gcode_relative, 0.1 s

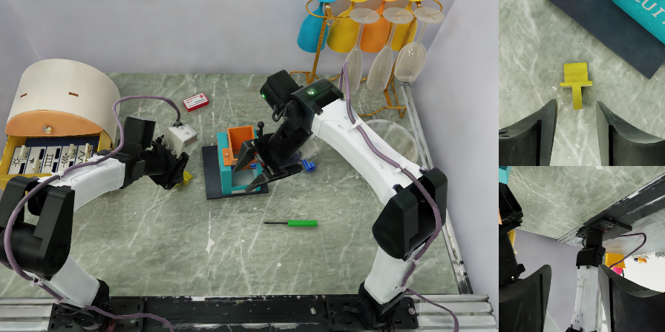R 237 -22 228, -12 43 -90, -86 -49 -12, 44. L 344 154 63, 47 -50 -73, -72 -69 1, 37. Camera -180 3 960, 52 -4 -85, -2 -100 3

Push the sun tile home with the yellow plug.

T1 G91 G1 X0.0 Y0.0 Z0.0 A0.0 B0.0 C0.0 S44.6
T2 G91 G1 X-0.1 Y-0.7 Z0.2 A0.0 B0.0 C0.0 S37.7
